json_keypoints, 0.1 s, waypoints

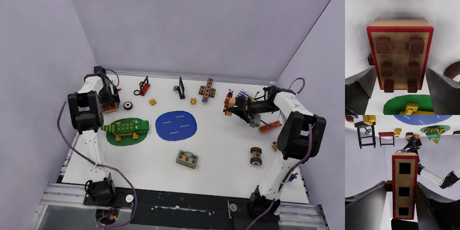R 422 -211 171, 15 79 -59, -97 23 6, 42. L 470 429 20, 23 10 -97, 40 -92 0, 83. Camera -135 50 882, 56 2 -83, 7 -100 3
{"right": {"points": [403.5, -306.6, 241.6, 452.2, -218.5, 169.2, 391.6, -204.1, 172.8]}, "left": {"points": [442.5, 417.2, 136.2, 490.0, 381.6, 19.9, 449.2, 475.8, 19.8]}}

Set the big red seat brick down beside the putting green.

{"right": {"points": [403.9, -307.6, 241.4, 431.9, -214.0, 170.9, 412.4, -209.6, 171.9]}, "left": {"points": [440.9, 416.7, 137.8, 489.4, 381.0, 21.8, 448.2, 476.1, 21.6]}}
